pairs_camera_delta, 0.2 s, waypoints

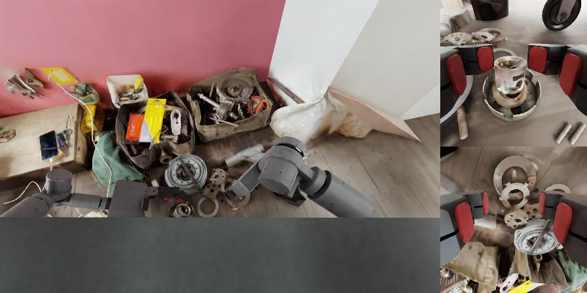R 78 157 871, -17 35 92, -71 61 -36, 105. L -139 270 865, 90 22 37, 0 86 -51, 28. Base. Camera 962, 0 -51 -86

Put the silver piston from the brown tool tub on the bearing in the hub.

R: position x=+0 y=+0 z=+0 grip=-1 | L: position x=+3 y=-3 z=-3 rotation rx=+0.1 ry=+0.5 rz=-0.3 grip=+31
